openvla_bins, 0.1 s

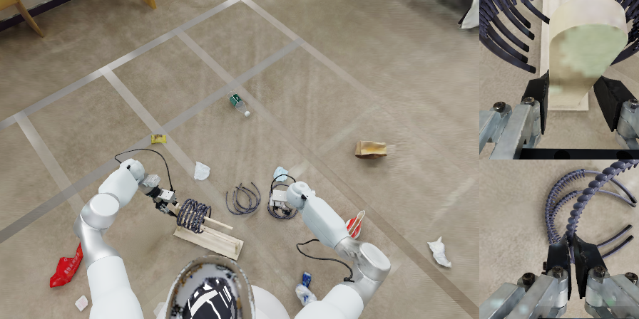R 204 234 1448, -8 33 94, 13 -93 34, 5. L -277 244 1380, 53 66 53, -36 74 -56, 38. Camera 1510, 2 -45 -89

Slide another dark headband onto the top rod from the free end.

128 128 128 128 128 128 0 128 128 128 128 128 128 0
